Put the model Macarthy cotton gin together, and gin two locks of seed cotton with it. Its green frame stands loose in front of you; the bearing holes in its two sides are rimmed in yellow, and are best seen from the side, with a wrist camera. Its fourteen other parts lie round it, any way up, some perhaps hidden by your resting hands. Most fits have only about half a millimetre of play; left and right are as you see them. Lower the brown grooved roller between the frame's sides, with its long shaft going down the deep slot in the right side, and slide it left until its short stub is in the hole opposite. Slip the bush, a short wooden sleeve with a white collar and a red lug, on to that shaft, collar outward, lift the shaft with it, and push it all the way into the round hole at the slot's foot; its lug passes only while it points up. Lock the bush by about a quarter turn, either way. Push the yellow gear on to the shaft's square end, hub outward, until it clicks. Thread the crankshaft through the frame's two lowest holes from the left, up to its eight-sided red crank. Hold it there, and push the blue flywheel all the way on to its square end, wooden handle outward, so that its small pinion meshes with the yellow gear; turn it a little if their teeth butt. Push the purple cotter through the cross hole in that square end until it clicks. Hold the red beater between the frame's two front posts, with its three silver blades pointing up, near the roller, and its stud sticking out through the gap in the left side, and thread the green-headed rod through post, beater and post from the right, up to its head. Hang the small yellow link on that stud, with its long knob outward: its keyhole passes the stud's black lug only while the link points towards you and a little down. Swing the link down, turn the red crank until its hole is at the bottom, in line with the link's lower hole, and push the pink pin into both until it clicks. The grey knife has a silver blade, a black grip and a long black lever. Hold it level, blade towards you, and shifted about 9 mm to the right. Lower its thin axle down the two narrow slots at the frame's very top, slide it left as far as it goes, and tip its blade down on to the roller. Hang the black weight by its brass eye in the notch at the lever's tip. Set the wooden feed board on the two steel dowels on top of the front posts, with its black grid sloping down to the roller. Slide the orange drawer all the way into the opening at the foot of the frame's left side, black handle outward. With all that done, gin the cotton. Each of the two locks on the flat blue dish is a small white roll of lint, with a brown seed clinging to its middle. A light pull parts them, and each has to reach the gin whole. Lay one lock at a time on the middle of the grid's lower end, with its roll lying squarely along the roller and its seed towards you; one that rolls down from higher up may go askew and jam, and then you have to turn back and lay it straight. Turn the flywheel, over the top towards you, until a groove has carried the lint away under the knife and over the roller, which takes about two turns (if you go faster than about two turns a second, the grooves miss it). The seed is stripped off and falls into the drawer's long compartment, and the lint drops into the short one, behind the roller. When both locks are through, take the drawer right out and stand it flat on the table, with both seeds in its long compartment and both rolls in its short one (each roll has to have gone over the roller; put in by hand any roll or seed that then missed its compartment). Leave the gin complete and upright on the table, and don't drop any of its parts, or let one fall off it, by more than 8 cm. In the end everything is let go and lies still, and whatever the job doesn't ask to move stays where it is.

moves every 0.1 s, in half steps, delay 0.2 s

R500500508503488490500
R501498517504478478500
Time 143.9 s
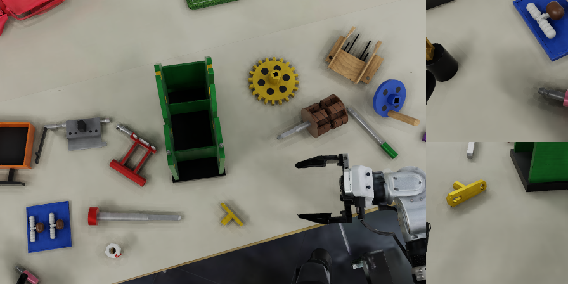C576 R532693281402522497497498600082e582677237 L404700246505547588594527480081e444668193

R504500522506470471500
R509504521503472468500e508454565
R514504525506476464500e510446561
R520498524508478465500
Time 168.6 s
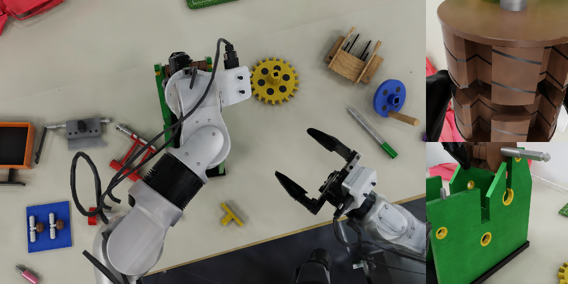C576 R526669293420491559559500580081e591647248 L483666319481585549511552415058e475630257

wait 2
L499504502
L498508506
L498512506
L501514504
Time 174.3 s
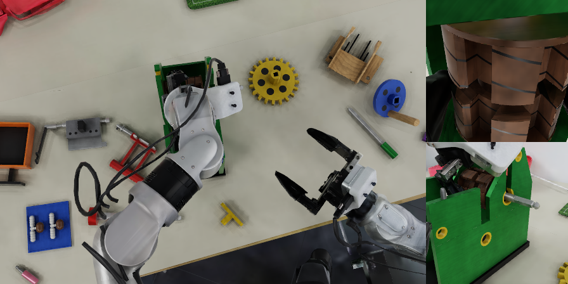C576 R526669293420491559559500580081e591647248 L481682319481585549514552416058e472639258

L496498499
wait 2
L498500499
hold
L498500499500498500520
L500500500500498500520
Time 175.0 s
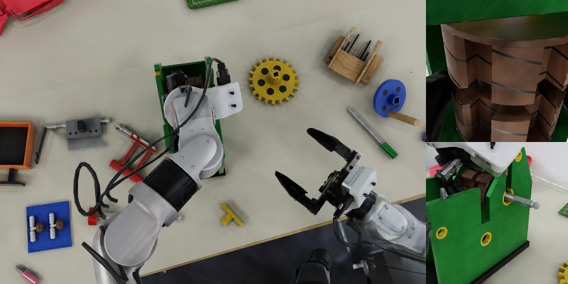C576 R526669293420491559559500580081e591647248 L481682319481585549513552416058e472639258

L502500501500500500517
L515502500498508499500
L515502500498508499500
L510502501
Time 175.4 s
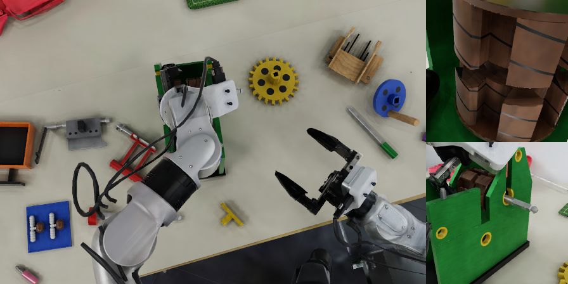C576 R526669293420491559559500580081e591647248 L479682319479585549516552416076e472639258

L506502500
R485518485495488495476 L506478485
R469536470491474489476 L509452469
R461546462489468487486 L512436460497500497500
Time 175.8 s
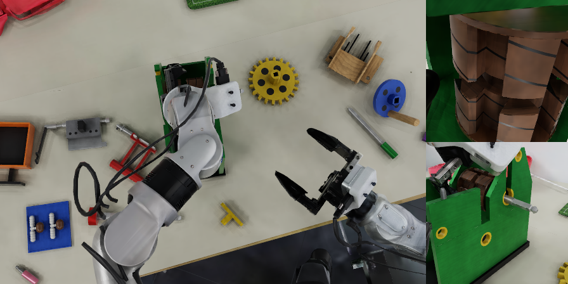C576 R526669292419491559559500581076e591647248 L480681319480585549514552416076e472638257

R460544464489470487500 L510436457494500492500
R462540464489474487500 L508438459493500490500
R453538460489472487500 L490448470488500482505
R443538451489468487500 L476456481485500473505
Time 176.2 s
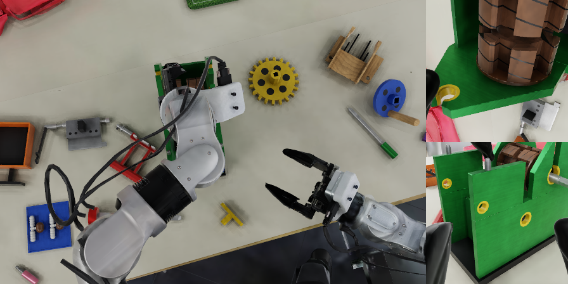C576 R519677286410501543543501590057e590650249 L480667313481585549515552416076e467630255

R445534453493470488500 L468464489484498470500
R442532454496472486500 L476472489485498471500
R438534455498472485500 L479480486487496471500
R432534454498470485500 L476484483487494471500
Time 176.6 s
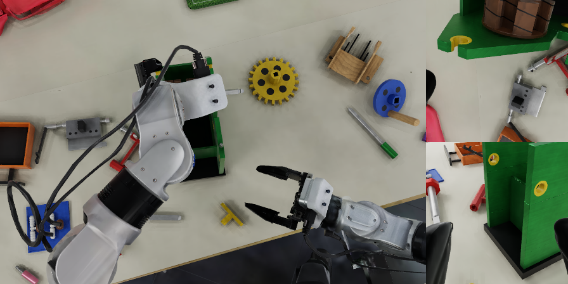C576 R509682279404509527527503596057e588654252 L475660310492591542523542412081e463626251

R457526469499480489500 L487492486491496479500
R454524472501484490500 L489496487491496479500
R445526474501484488500 L492498483491498474500
R429530471502480486500 L487498482488496469500
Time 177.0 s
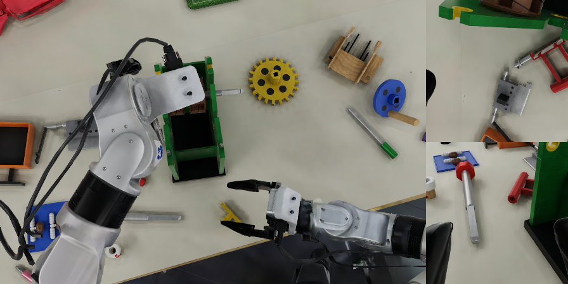C576 R500687273402515513514503599057e583660256 L471658308502593537531535411081e459625249

R452528480501486488500 L494500486492498477500
R451530482501486488500e462534516 L498502487493498475500
R441526479501486490500 L496504484493498473500e485498487
R426522475503482490500 L496502484492498469500e482498484
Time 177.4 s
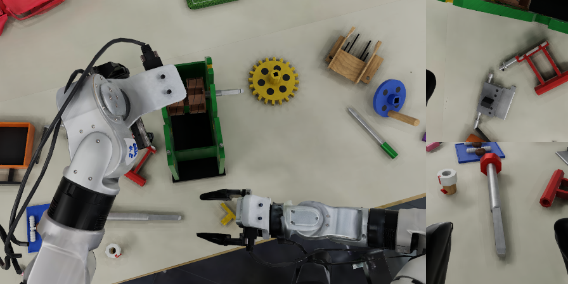C576 R490691269402521504505503600057e577665260 L468657306512594533537527411081e457625248

R452518486505488491500 L499504487495498476500
R452522478503488488500 L501504488495500474500
R444520469503486488500 L500508485496500470500
R432516462505482489500 L502506486495500465500
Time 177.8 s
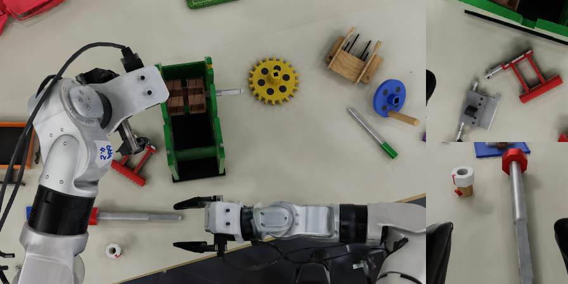C576 R479695265403526496496502600057e568671263 L466657303524592531541519411081e454625246

R443518467505484489500 L504504487499500460500
R449518469506486487500 L508502486501500454500
R468508482504490493500 L506502485506500450500
R487504494503496497500 L510498486510500449500
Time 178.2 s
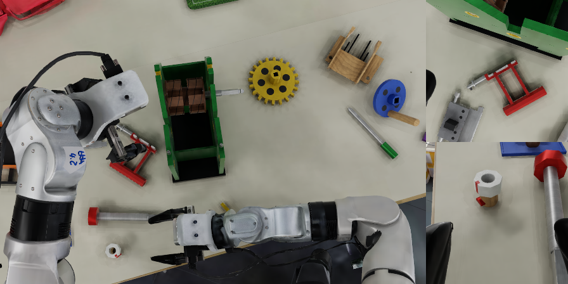C576 R468698258407533486485501599057e557673266 L465660300542586529546507412081e449629243

L510494486514500450500
R497494497 L512490489516498452500
R497492497 L506484487521496454500
R496492499 L500478485525492455500
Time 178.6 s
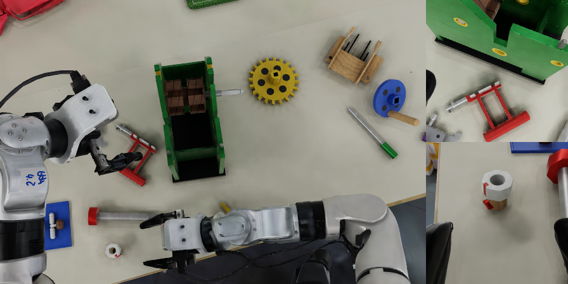C576 R466699257407535485484501599057e554673267 L463662298562570536551499414081e443635236

R496492499 L494470484527488462500
R496494499 L494464486526488468500
R496494499 L496466486522490475500
R498496501 L502472492516496482500
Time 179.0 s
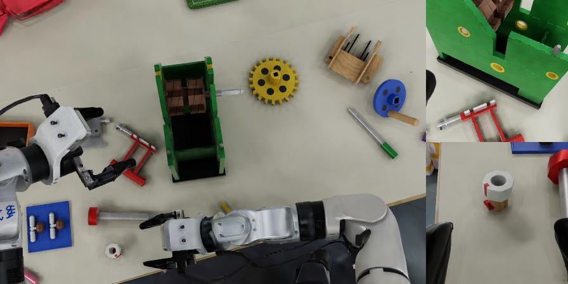C576 R466699257407535485484500599057e554673267 L460660295570552549558499419081e438639228

L500476492515496485500
L496478493513494485500
L494480492513494485500
L496478493513494485500
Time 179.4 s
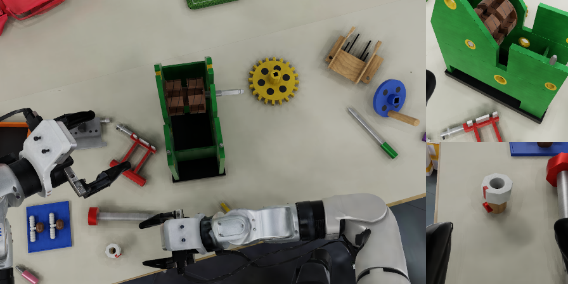C576 R466699257407534485484500599057e554673267 L458658293571543556562500421081e437639223

L494478492512494487500
L494478492512494487500
L497482495509496490500
L501486498507498491500
